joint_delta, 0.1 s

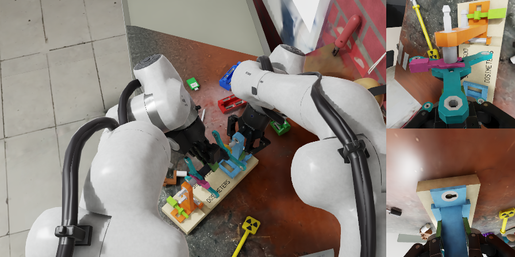R joints -12 32 6 -106 22 117 39, 555 -210 71, -27 42 -86, -85 -53 1, 35. L joints -28 28 5 -100 -32 109 -133, 495 -113 155, -41 -34 -85, 69 50 -53, 22. Camera 2 62 1208, 50 -13 -86, -25 -97 0

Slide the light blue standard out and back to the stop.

R504493503485505511502465 L500500500500500500500478
